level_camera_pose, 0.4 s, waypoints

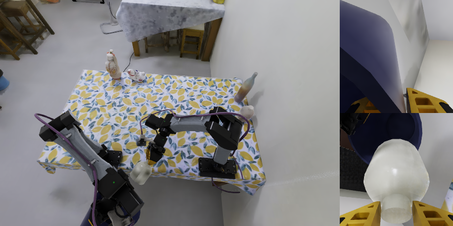R -78 715 166, -46 39 -80, -32 77 56, 28. L -249 681 -61, -53 54 -65, -41 -84 -37, 11. Camera 842, 2 86 51, 100 -2 0
R481679292454539420468577556028 L438670235447554435459416463011

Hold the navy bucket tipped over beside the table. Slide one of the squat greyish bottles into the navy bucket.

R473670286456523413452576544000 L432660237442540429475408468000
